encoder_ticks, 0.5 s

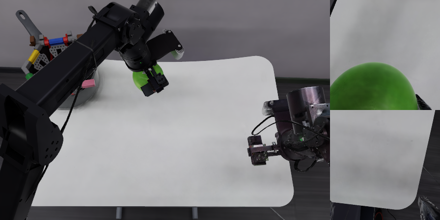R joints 7 71 49 -54 -1 -1, 239 -275 152, 20 4 -98, 12 -99 -2, 87. L joints -32 137 133 -71 4 29, 438 18 145, 11 -20 -97, -88 -48 -1, 79. Camera 19 -13 841, 42 -2 -91, 0 -100 2
2128,2854,2601,1434,2039,2041,87,1683,3606,3556,1236,2092,2380,79

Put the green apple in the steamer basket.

2128,2854,2601,1434,2039,2041,88,1757,3589,3669,1130,2057,2194,39
